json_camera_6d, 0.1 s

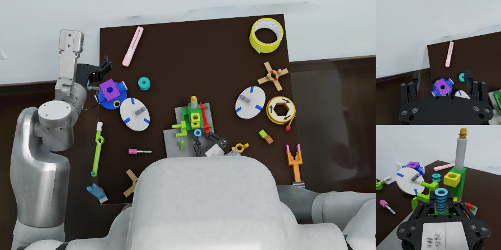R 30 28 1222, -62 -75 22, 78 -60 16, 18. L -228 -149 1073, 6 -61 79, 100 9 -1, 70. Camera 1291, 0 -28 -96
{"right": {"position": [0.030, 0.028, 1.222], "rotation": [-0.014, -0.276, -0.961, 0.781, -0.603, 0.162], "gripper": 0.018}, "left": {"position": [-0.228, -0.149, 1.073], "rotation": [0.071, -0.789, -0.610, 0.996, 0.094, -0.005], "gripper": 0.070}}

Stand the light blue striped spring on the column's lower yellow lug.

{"right": {"position": [0.030, 0.024, 1.227], "rotation": [-0.011, -0.274, -0.962, 0.781, -0.603, 0.163], "gripper": 0.006}, "left": {"position": [-0.228, -0.149, 1.073], "rotation": [0.071, -0.789, -0.610, 0.996, 0.094, -0.005], "gripper": 0.070}}
